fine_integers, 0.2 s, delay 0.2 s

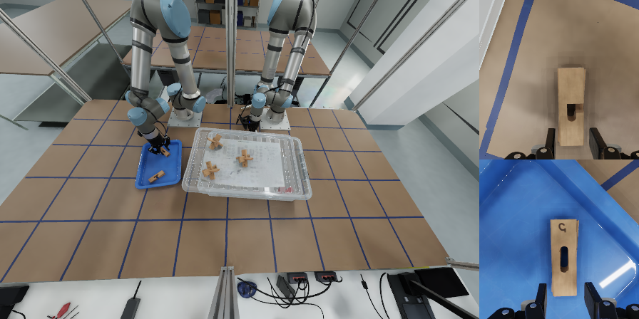R 375 -428 48, 0 0 -100, -80 60 0, 42. L 216 160 40, 0 0 -100, -94 -35 0, 38. Camera 870 7 819, -49 7 -87, 2 100 6
37512,-42756,4773,13969,-28136,-31,4220,21613,15983,4013,-25795,17918,-16,3844

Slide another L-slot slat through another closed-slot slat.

37560,-42749,2770,14151,-28046,-28,4268,21616,16026,2543,-25843,17849,-19,3874
